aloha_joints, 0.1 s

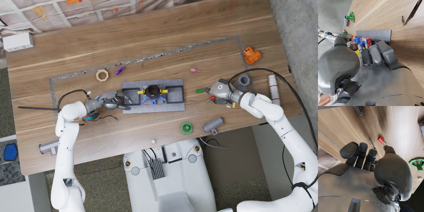R joints -45 -75 -27 -98 -32 28 18, 498 -295 64, 3 1 -100, -94 -35 -3, 32, tips -50 -138 239, -48 -180 239, -11 -127 172, 11 -127 167, 23 -134 139. L joints 19 41 41 -67 -22 4 -58, 524 115 124, -63 -69 -36, 66 -25 -71, 36, tips -74 142 220, -73 189 222, -32 148 127, -13 151 125, 2 166 111. Camera 290 20 1384, 16 -3 -99, -21 -98 0
[0.324, 0.718, 0.721, -1.162, -0.379, 0.062, -1.006, 0.38, -0.074, 0.142, 0.220, -0.073, 0.189, 0.222, -0.032, 0.148, 0.127, -0.013, 0.151, 0.125, 0.002, 0.166, 0.111, -0.790, -1.306, -0.469, -1.716, -0.565, 0.491, 0.320, 0.34, -0.050, -0.138, 0.239, -0.048, -0.180, 0.239, -0.011, -0.127, 0.172, 0.011, -0.127, 0.167, 0.023, -0.134, 0.139]

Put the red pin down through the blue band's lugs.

[0.324, 0.718, 0.721, -1.162, -0.379, 0.062, -1.006, 0.40, -0.074, 0.142, 0.220, -0.073, 0.188, 0.222, -0.032, 0.148, 0.127, -0.013, 0.151, 0.125, 0.002, 0.166, 0.111, -0.784, -1.309, -0.468, -1.731, -0.587, 0.483, 0.341, 0.36, -0.050, -0.138, 0.239, -0.047, -0.180, 0.238, -0.011, -0.127, 0.172, 0.011, -0.127, 0.167, 0.023, -0.134, 0.139]
